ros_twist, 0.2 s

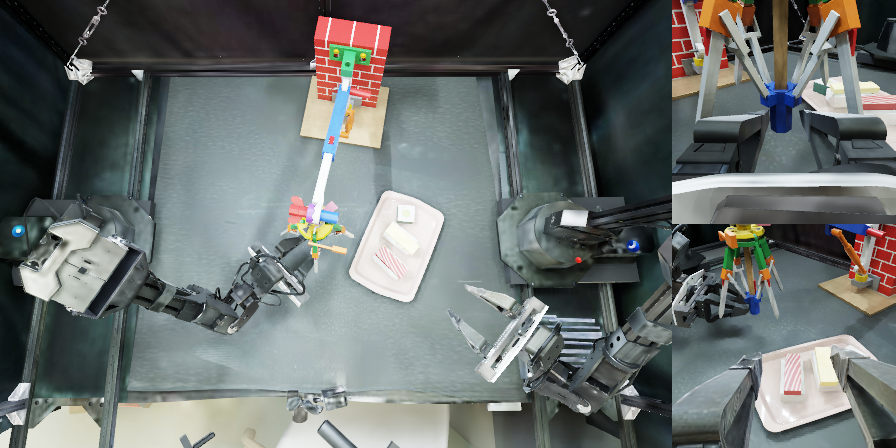R -137 -230 189, 65 75 -14, 76 -65 2, 43. L -11 27 70, 68 -73 -11, -73 -68 -1, 25. Camera -165 -10 877, 23 -1 -97, -1 -100 1

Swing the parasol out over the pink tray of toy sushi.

right_twist: {linear: {x: 0.000, y: 0.000, z: 0.000}, angular: {x: 0.00, y: 0.00, z: 0.00}}
right_gripper: {position: 0.044}
left_twist: {linear: {x: 0.016, y: -0.017, z: -0.005}, angular: {x: 0.00, y: 0.00, z: 0.00}}
left_gripper: {position: 0.026}
